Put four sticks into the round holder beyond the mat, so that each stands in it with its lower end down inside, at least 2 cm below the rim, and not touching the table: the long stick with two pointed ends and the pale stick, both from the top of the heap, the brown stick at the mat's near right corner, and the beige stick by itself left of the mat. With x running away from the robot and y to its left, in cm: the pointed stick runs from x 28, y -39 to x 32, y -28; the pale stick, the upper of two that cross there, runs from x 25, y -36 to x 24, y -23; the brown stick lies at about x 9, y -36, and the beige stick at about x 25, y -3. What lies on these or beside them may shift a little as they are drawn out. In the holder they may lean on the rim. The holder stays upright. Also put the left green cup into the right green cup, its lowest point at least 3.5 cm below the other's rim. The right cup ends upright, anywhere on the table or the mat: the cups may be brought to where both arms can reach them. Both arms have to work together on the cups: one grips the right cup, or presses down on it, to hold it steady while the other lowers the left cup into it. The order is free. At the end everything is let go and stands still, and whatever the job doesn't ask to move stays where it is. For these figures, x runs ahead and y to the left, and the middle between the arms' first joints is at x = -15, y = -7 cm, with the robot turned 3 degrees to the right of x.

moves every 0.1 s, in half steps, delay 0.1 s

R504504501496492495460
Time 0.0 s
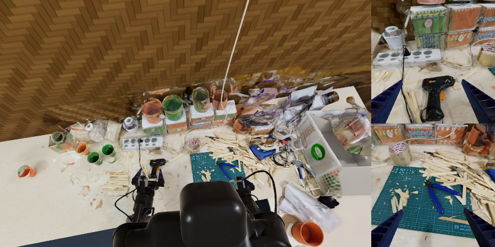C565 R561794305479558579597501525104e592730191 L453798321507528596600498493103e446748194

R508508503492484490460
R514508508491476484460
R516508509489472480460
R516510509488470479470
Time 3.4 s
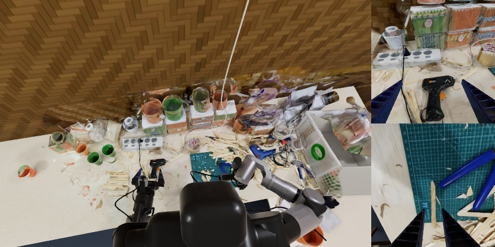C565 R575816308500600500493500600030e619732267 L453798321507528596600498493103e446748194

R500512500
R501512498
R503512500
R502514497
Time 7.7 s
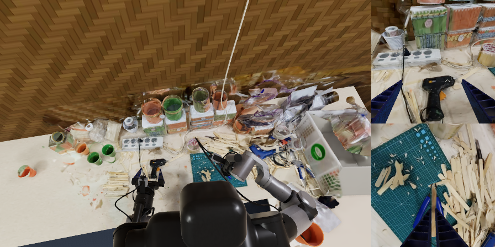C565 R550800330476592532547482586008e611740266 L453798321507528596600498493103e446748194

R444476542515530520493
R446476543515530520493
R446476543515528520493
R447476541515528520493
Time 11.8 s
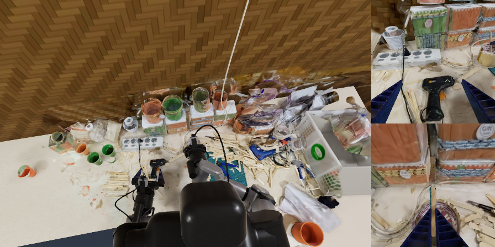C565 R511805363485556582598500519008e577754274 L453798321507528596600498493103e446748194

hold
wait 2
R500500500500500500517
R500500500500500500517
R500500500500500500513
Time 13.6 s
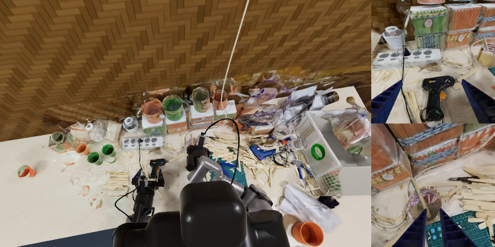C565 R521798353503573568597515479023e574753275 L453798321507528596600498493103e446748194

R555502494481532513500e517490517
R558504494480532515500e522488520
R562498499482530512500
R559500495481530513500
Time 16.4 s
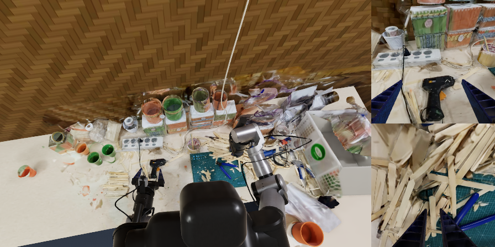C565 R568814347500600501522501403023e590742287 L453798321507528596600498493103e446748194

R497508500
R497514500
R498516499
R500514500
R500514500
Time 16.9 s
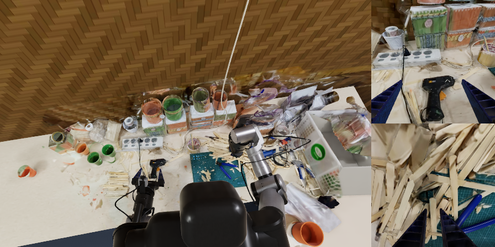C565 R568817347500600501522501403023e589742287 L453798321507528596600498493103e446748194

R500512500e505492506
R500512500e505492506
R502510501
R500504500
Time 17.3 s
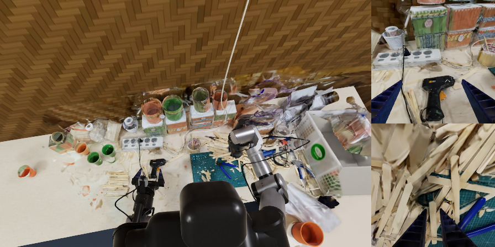C565 R568819347500600501522501402023e590741287 L453798321507528596600498493103e446748194

hold
hold
hold
R499500502500500500477
R499500502500500500477
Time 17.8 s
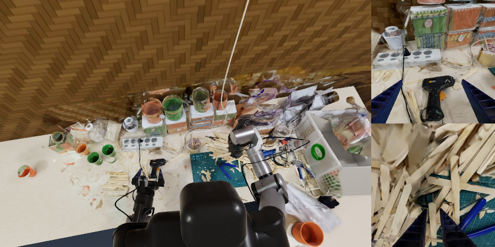C565 R568819347500600501522501402012e590741287 L453798321507528596600498493103e446748194

R500500500500500500489
R500500500500500500491
R500500500500500500491
R500500500500500500491
R512498504
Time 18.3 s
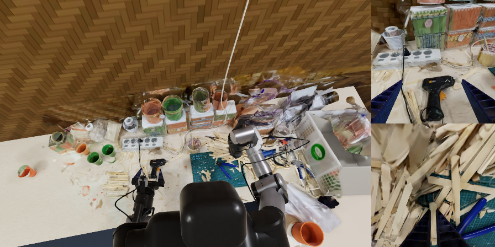C565 R568819347500600501522501402010e590741287 L453798321507528596600498493103e446748194

R525496506
R541492511
R547490513
R532454510500500500491
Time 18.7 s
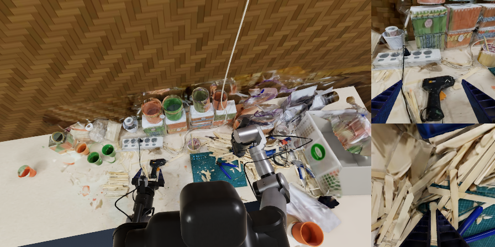C565 R575818349500600500523500403010e592739288 L453798321507528596600498493103e446748194

R513420506501498498491
R477416518512486494491
R456432521517474490491
R444452517518470485491e505486511
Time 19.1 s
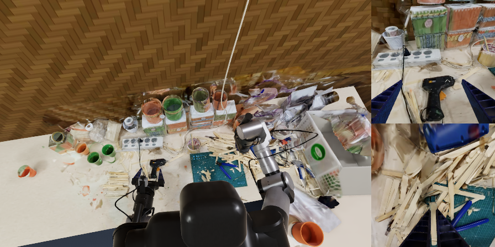C565 R573804351505600506532504405010e595736289 L453798321507528596600498493103e446748194

R446464518519470484491e504482515
R447470517519468484491
R446470518518470485491
R444468517518470485491
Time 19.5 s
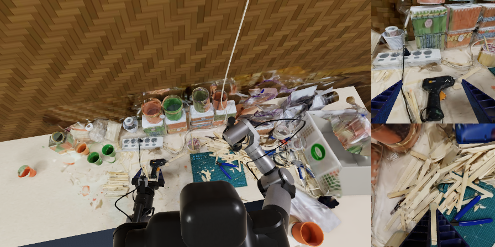C565 R562797354513597520551511415010e594734292 L453798321507528596600498493103e446748194

R444468517518470485491e491482520
R443470516518470485491e491478523
R446468518518470485491
R444470517518470485491
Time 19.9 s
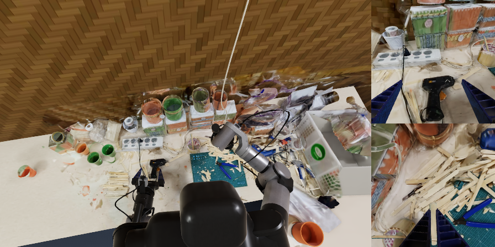C565 R553792358517593533567514427010e591732295 L453798321507528596600498493103e446748194

R445470516518470485491
R445470516518468485491
R444470517518470485491e481476523
R443476516519470487491e478476524
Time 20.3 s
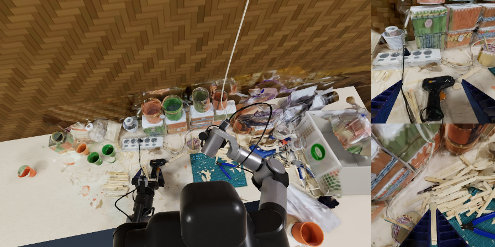C565 R540785361518585550584513448010e586730299 L453798321507528596600498493103e446748194

R444478517520470485491
R443486516519470484491
R437488517518470485491
R445494516515472486491
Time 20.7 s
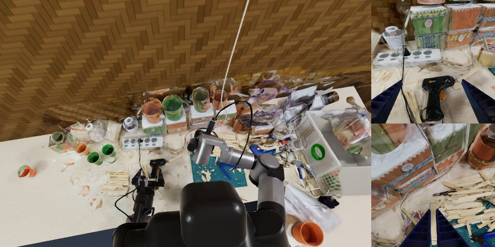C565 R528782365514575565595510469010e581727302 L453798321507528596600498493103e446748194

R456498514514478488491
R466500510511482491491
R481502506506490495491
R485502507505494496491
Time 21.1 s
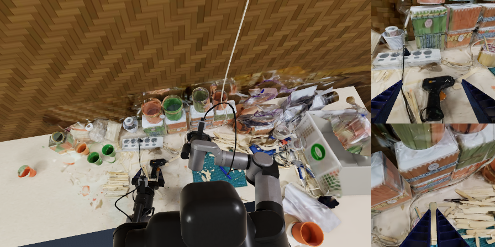C565 R521782367510569572598505482010e577727303 L453798321507528596600498493103e446748194

R483500507505492496491
R481502506505490496491e490490508
R487500505505492496491
R489500505503494495491
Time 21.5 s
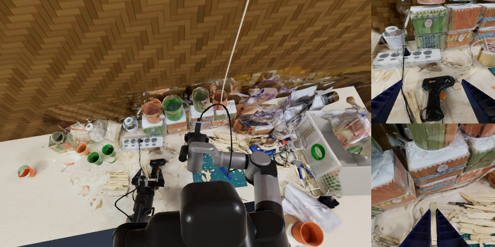C565 R518782368507566574599503488010e575726303 L453798321507528596600498493103e446748194

R489500505503496495491
R487500505504496498491
R489502505504494498491
R495502504
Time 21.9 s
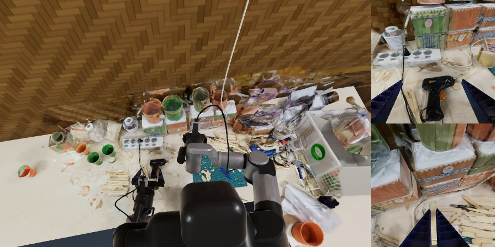C565 R516782369506565576600501491010e574726304 L453798321507528596600498493103e446748194

R496500502
hold
hold
hold
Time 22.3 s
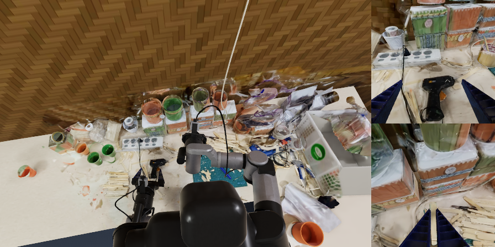C565 R515782369506564576600500492010e573726304 L453798321507528596600498493103e446748194

hold
R502520501
R500538500
R502546497
R501526498
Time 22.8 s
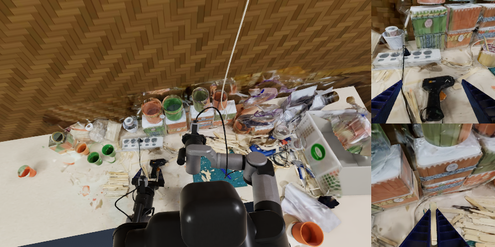C565 R515787369505564577600501493010e573727303 L453798321507528596600498493103e446748194

R503522500
R501522498
R502524497
R501518498
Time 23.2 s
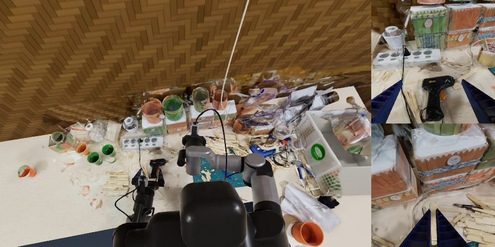C565 R515791369505564577600500493010e572729302 L453798321507528596600498493103e446748194

R501516498
R501516498
R501514498
R503514500
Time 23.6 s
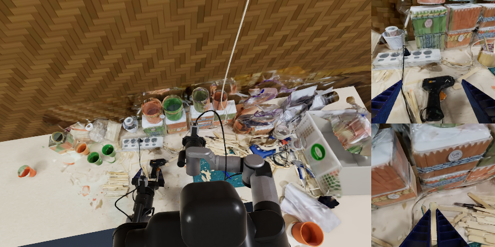C565 R515794369505564577600500493010e572730301 L453798321507528596600498493103e446748194

R501512498
R501508498
R501504498
hold
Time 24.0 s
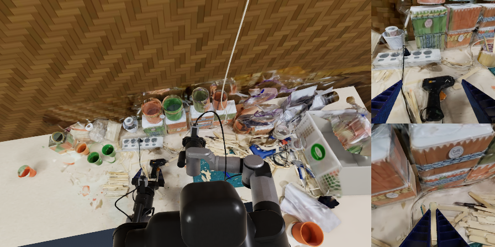C565 R515795369506564577600500493010e571731301 L453798321507528596600498493103e446748194

hold
R500502500500500500515
R500500500500500500515
R500500500500500500512
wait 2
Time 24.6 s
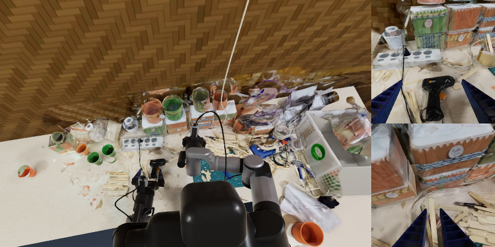C565 R515796369505564577600500493024e571731301 L453798321507528596600498493103e446748194

hold
R500490490498508503500
R501480481494516508500
R498474474491524513500
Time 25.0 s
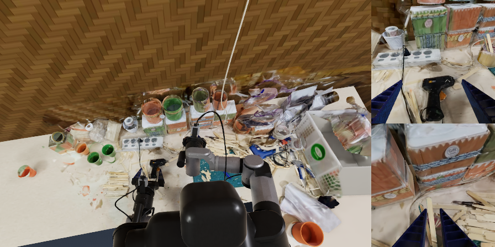C565 R516794367509566575599502487024e571731301 L453798321507528596600498493103e446748194

R504470473489530516500
R510474475487530518500
R519482479489530516500
R532496486489532516500
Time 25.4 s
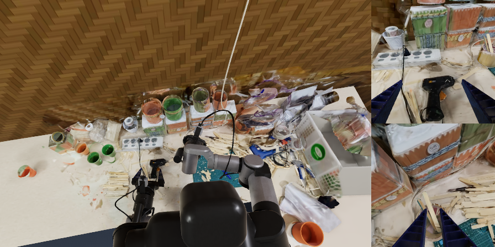C565 R519789362516573567593511465024e570731301 L453798321507528596600498493103e446748194

R540502489489532516500
R548510494487532515500
R549514495486532517500
R556516500489534516500
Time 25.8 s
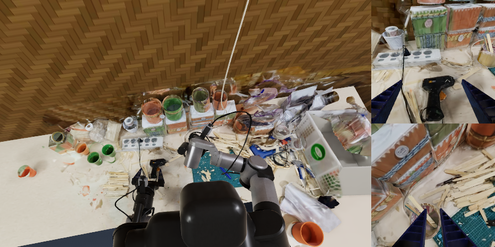C565 R526791361521580557582517446024e573732300 L453798321507528596600498493103e446748194

R557518498489534516500
R556520497487532515500
R557518498487532515500e534492500
R554516499489534516500e534490500
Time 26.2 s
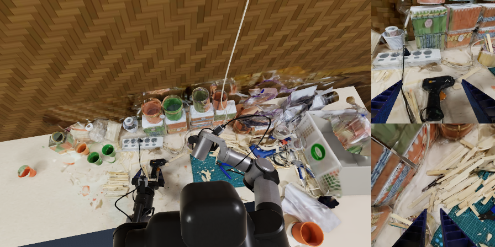C565 R538795360523588542563520425024e579733298 L453798321507528596600498493103e446748194

R555514502489534516500
R554518499487532518500
R557518498487532515500
R554518499487534515500
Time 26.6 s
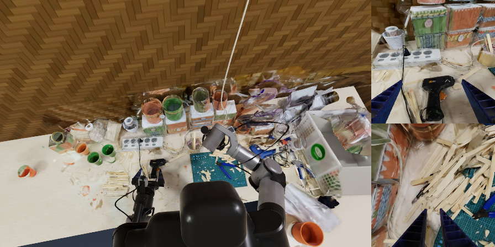C565 R550798360521593530541519411024e585732297 L453798321507528596600498493103e446748194

R552518499489534516500
R554522499489534516500
R548526497489532516500e525492496
R546530498489534516500e518492498
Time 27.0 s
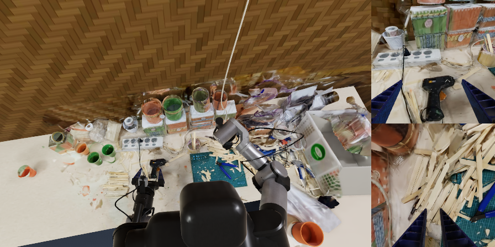C565 R559803359515597517517515402024e589732296 L453798321507528596600498493103e446748194

R547532499487534515500
R538532497487530515500
R532530500491526513500
R524526500493522510500
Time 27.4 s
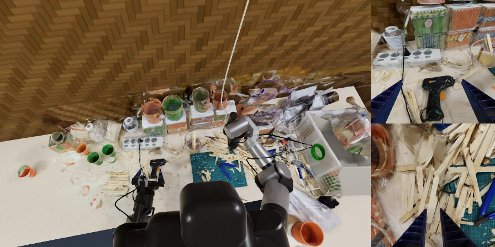C565 R568809359508599507495508400024e591731296 L453798321507528596600498493103e446748194

R511514498495512507500
R506510499497508505500
R504512501495508507500
R507514500495510507500
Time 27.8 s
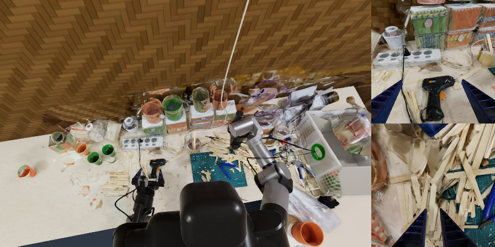C565 R570812359505600503486504401024e591731296 L453798321507528596600498493103e446748194

R506510502498510506500
R504508501498508503500
R506510499498506503500
R504508501497506505500
